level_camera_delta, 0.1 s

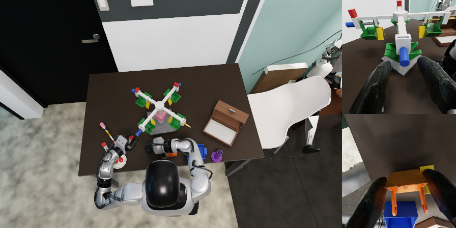R -31 1153 346, 14 99 4, -20 -1 98, 52. L -180 993 379, 57 27 78, 81 -1 -59, 37. Camera 1198, 1 89 45, 100 -1 0

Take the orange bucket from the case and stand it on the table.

R496508497498500500498 L500500500500500500499
